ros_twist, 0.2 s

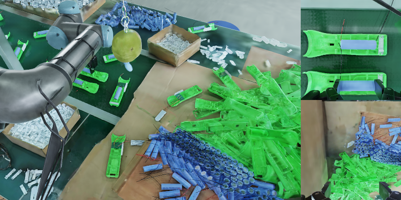R 369 -288 417, 48 -2 -88, -2 100 -3, 87. L 746 621 22, 0 0 -100, -2 100 0, 65. Camera 160 -10 773, 57 28 -77, 45 -89 0

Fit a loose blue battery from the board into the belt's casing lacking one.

right_twist: {linear: {x: 0.000, y: 0.000, z: 0.000}, angular: {x: 0.00, y: 0.00, z: 0.00}}
right_gripper: {position: 0.087}
left_twist: {linear: {x: 0.000, y: 0.000, z: 0.000}, angular: {x: 0.00, y: 0.00, z: 0.00}}
left_gripper: {position: 0.078}
